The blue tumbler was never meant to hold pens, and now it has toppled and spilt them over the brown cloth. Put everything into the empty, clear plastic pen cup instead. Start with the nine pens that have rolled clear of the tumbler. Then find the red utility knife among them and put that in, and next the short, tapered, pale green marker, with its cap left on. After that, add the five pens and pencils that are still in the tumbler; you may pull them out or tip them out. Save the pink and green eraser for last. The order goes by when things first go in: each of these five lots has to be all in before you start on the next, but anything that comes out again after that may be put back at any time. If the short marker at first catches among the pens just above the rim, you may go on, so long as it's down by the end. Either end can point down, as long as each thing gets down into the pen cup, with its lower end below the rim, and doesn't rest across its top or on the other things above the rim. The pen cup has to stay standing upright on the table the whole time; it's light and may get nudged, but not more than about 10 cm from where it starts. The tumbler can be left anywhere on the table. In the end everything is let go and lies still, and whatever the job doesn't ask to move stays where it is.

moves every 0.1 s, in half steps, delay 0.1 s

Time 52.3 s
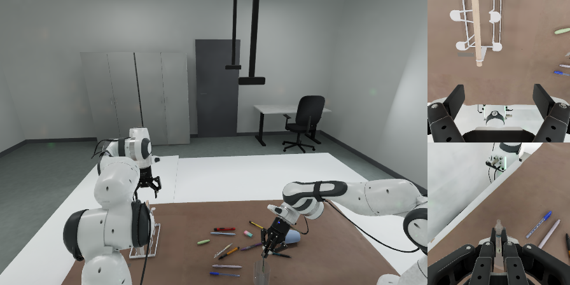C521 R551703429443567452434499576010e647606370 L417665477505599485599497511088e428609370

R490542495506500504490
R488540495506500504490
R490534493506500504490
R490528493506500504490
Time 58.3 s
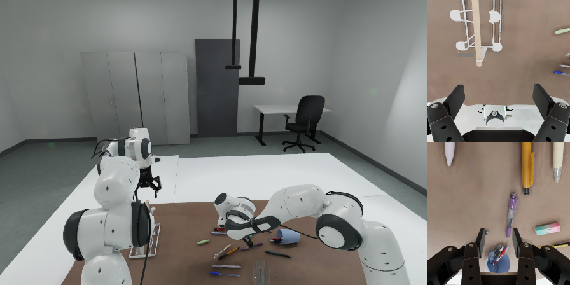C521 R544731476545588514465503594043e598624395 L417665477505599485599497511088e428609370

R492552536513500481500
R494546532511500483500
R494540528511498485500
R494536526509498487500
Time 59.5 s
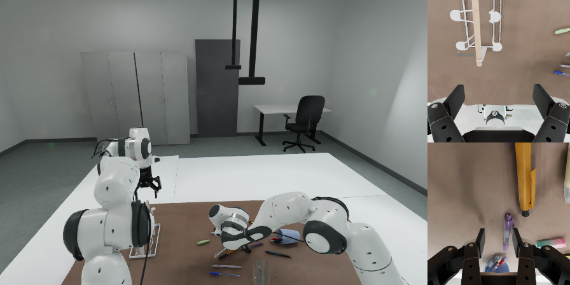C521 R544742478552584516467502594043e591631398 L417665477505599485599497511088e428609370

R490518523507496492500
R490518523507496492500
R493518520507498492500
R493516514504498494500
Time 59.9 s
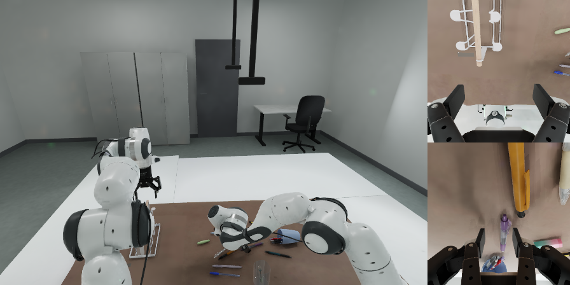C521 R543743480553583518466501594043e590632398 L417665477505599485599497511088e428609370

R498510506
R500500500
R500500500
hold
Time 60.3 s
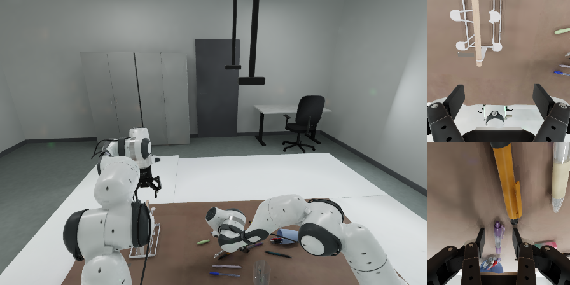C521 R542744481554582520465500594043e588634399 L417665477505599485599497511088e428609370

hold
R504500496
R504500496
R504500496
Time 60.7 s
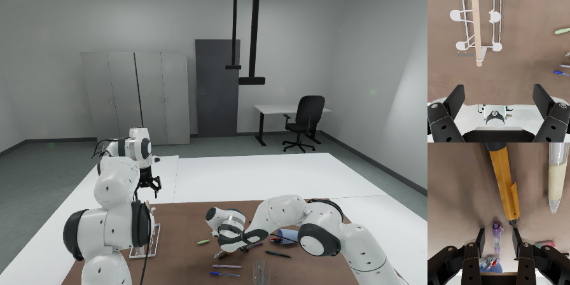C521 R541744482554582520465499594043e588635399 L417665477505599485599497511088e428609370

R504500496498500500460
R504500496500500500460
R504500496500500502460
R504502494498500502472
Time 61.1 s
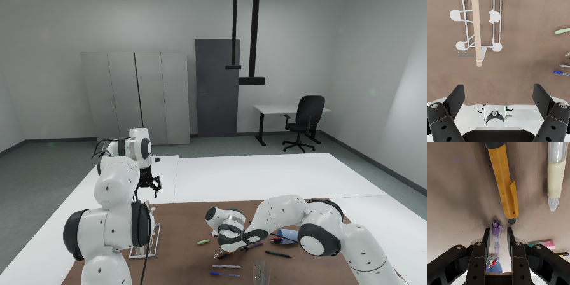C521 R542744482554582521465499594020e588635399 L417665477505599485599497511088e428609370

R505502492498500502488
R505502492498500502490
R505502492498500502490
R505502492498500502490
R505502492
R505502492
R505502492
R505502492
R502488494
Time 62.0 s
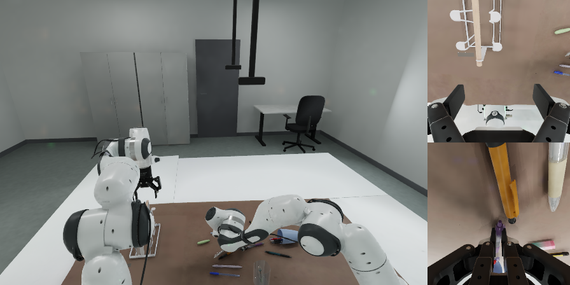C521 R542744482554582521465499594010e588634399 L417665477505599485599497511088e428609370

R502472494
R499430492491498509490
R497388490487498517490
R499350482480496527490
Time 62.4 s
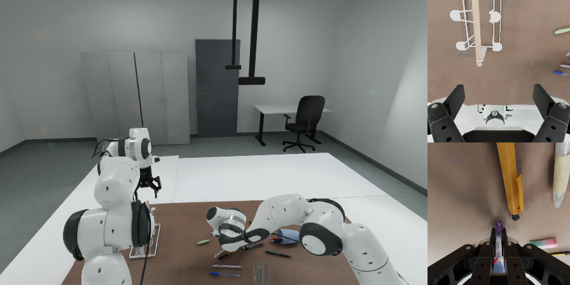C521 R542742481553582520465500594010e590632398 L417665477505599485599497511088e428609370

R504328474476494532490
R511324461473492536490
R514328449471490538490
R516338437471490540490
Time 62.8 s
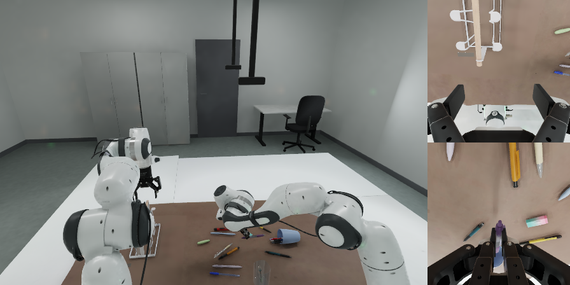C521 R542720478540591511462505593010e601622394 L417665477505599485599497511088e428609370

R517344429471490542490
R519354423471488544490
R522362417471488544490
R524374413473486546490
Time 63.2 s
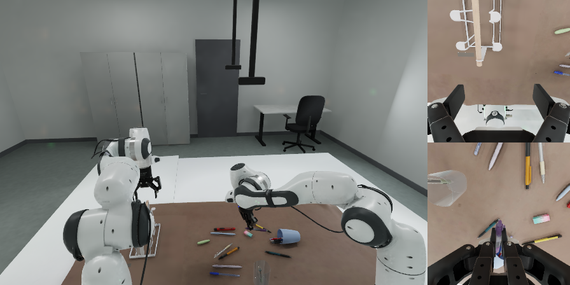C521 R544698468519598498457510590010e615613387 L417665477505599485599497511088e428609370

R524384409473486546490
R526400408475486546490
R526410408475486546490
R528426410477488549490
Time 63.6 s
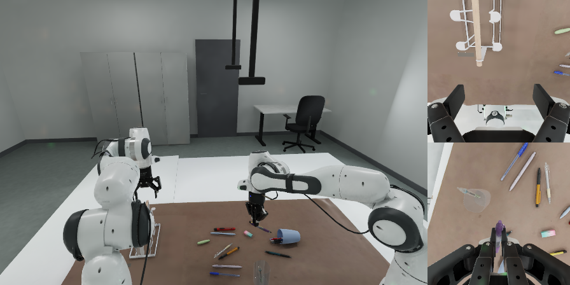C521 R547683456497599484449512585010e629607377 L417665477505599485599497511088e428609370

R528436414476488550490
R528450418478488551490
R525460422478488551490
R518470445487492537490
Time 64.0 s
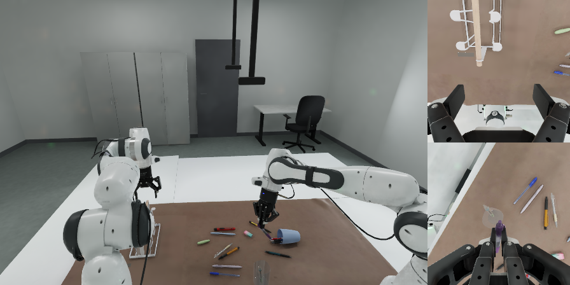C521 R550676443475592470442511581010e640606369 L417665477505599485599497511088e428609370

R515480453487492539490
R509484459489494539490
R506486470492494536490
R506490476492496536490
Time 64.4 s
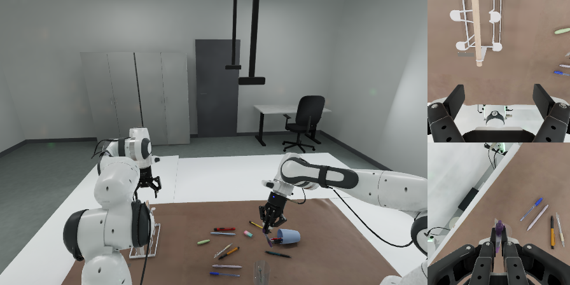C521 R552676435461584461438507578010e647606364 L417665477505599485599497511088e428609370

R503490480492496536490
R501490484494496534490
R503488490496498528490
R500488494498498524490
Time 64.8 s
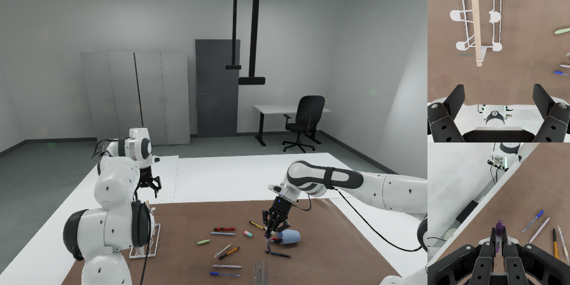C521 R553678432451575455435503576010e651606362 L417665477505599485599497511088e428609370

R498488496498498522490
R496488498499498520490
R496490500499498520490
R496486502501500516490
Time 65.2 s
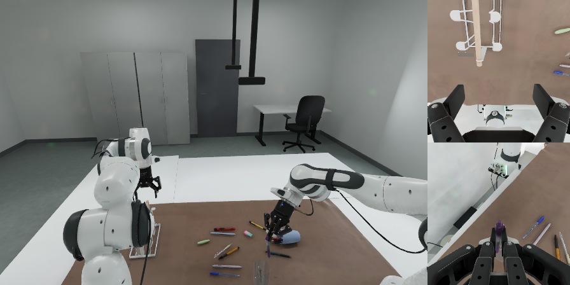C521 R554681430446569453435501576010e652607362 L417665477505599485599497511088e428609370

R494480506503500512490
R494476506503500510490
R493472508503500508490
R493470508503500508490
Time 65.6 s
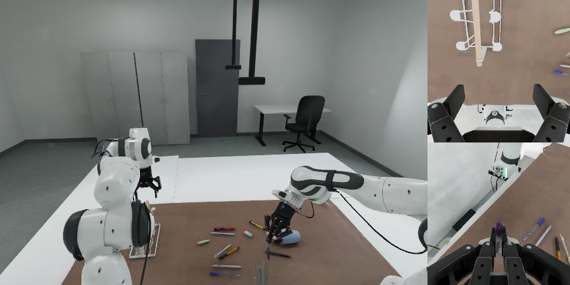C521 R554682429444567452434500576010e652607362 L417665477505599485599497511088e428609370

R493472508503500508490
R495474508504500506490
R498480506
R498486506
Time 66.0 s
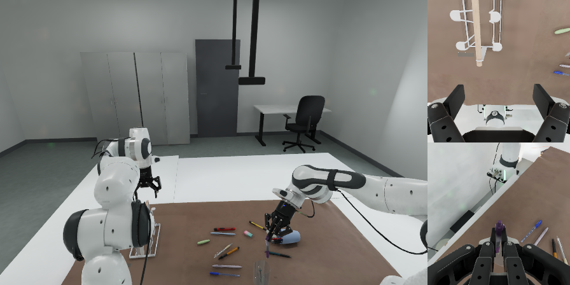C521 R554680430442566453435497576010e653607361 L417665477505599485599497511088e428609370

R496492504
R496498504
R496502502
R498504502
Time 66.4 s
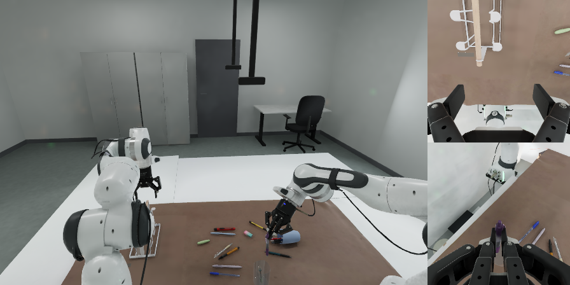C521 R553678430441566454435495576010e653607361 L417665477505599485599497511088e428609370

R498504502
R498504502
R498504502
R500504502
R500504502
R500504504
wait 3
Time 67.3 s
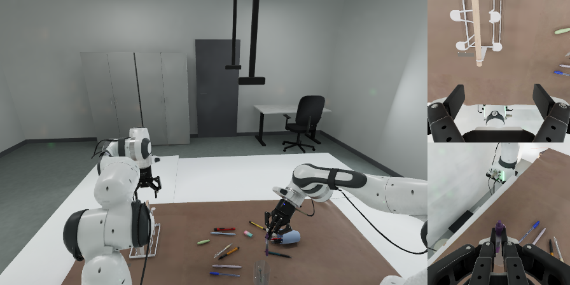C521 R553679430442566453435496576010e653607361 L417665477505599485599497511088e428609370

hold
hold
hold
hold
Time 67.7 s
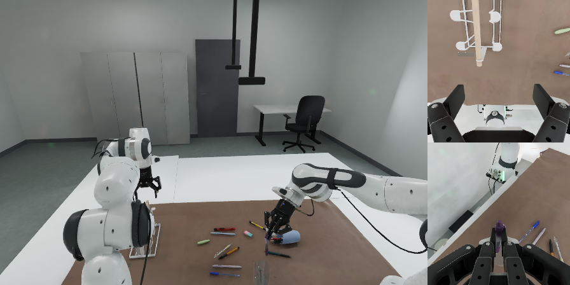C521 R553679431442566453434496575010e652607362 L417665477505599485599497511088e428609370

hold
R500520498504496504490
R500540498508492507490
R500570498508492507490
R498594498506496506490
R496594498
R496598494
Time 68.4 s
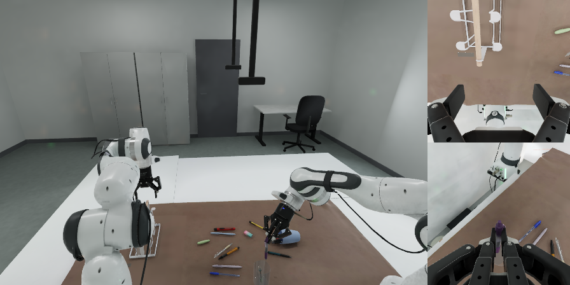C521 R553686431442566452432493573010e651606364 L417665477505599485599497511088e428609370

R497598490
R497588488
R499584486
R499574488
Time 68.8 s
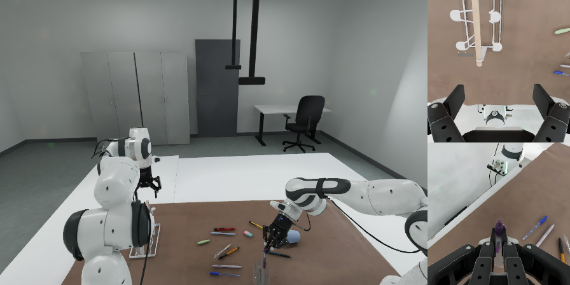C521 R553699430442566452432493573010e647606367 L417665477505599485599497511088e428609370

R499566488
R501556490
R501550490
R501540492
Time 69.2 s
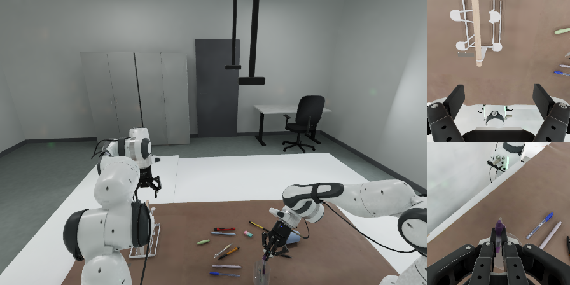C521 R552707429442565452432493573010e645606370 L417665477505599485599497511088e428609370

R501534492
R500532494
R502532494
R502532494
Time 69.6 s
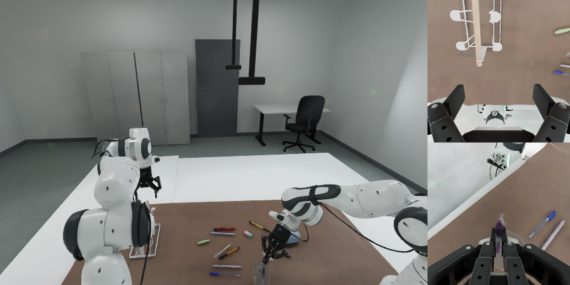C521 R552711428442565452432493573010e643606371 L417665477505599485599497511088e428609370

R502534494
R502528494
R502522494504500500514
R502516494504500500512
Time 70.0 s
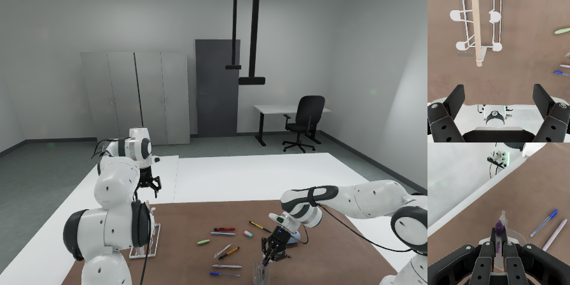C521 R552713428442565452432493573010e642606372 L417665477505599485599497511088e428609370

R502512496504500500512
R502512496504500500505
R502512496
R502512494
